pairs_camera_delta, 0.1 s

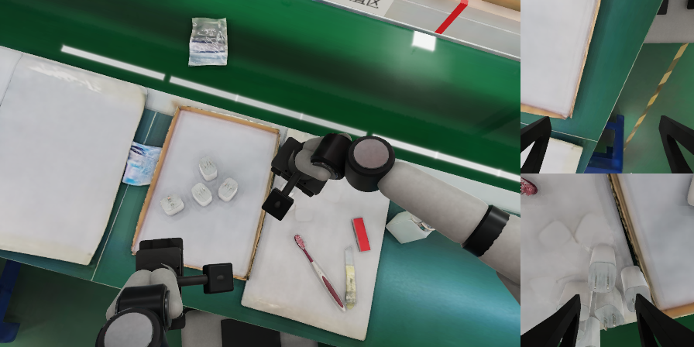R 69 9 724, -10 27 96, -83 -56 7, 46. L -159 187 606, -11 28 95, 9 96 -27, 89. Camera 796, 11 -28 -96

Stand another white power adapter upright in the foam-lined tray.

R: position x=+5 y=+3 z=+5 rotation rx=-0.3 ry=+0.2 rz=-0.2 grip=+1
